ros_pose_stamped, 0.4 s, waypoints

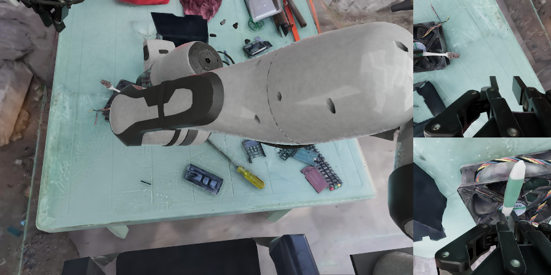R 513 111 53, 36 47 -81, -80 61 0, 11. L 624 262 200, -1 1 -100, 55 84 0, 28. Camera 80 14 704, 42 -11 -90, -12 -99 7
right_pose: {position: {x: 0.5129, y: 0.1107, z: 0.0532}, orientation: {x: -0.423, y: 0.851, z: 0.137, w: 0.279}}
right_gripper: {position: 0.0110}
left_pose: {position: {x: 0.6242, y: 0.2619, z: 0.2000}, orientation: {x: -0.285, y: -0.958, z: -0.002, w: 0.005}}
left_gripper: {position: 0.0282}

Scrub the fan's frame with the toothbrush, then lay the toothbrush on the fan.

right_pose: {position: {x: 0.5131, y: 0.1111, z: 0.0528}, orientation: {x: -0.421, y: 0.852, z: 0.138, w: 0.278}}
right_gripper: {position: 0.0032}
left_pose: {position: {x: 0.6253, y: 0.2606, z: 0.1997}, orientation: {x: -0.287, y: -0.958, z: 0.001, w: 0.001}}
left_gripper: {position: 0.0280}
